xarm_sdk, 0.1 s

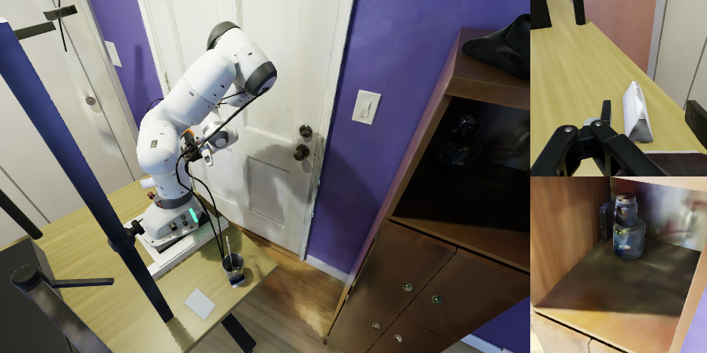R -269 74 82, -38 -88 -29, -92 40 0, 71. Camera 661 -224 811, -53 52 -67, 70 71 0
arm.set_servo_cartesian([-268.6, 73.7, 81.6, -179.7, -73.2, -113.7])
arm.set_gripper_position(682)

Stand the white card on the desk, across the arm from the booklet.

finish()
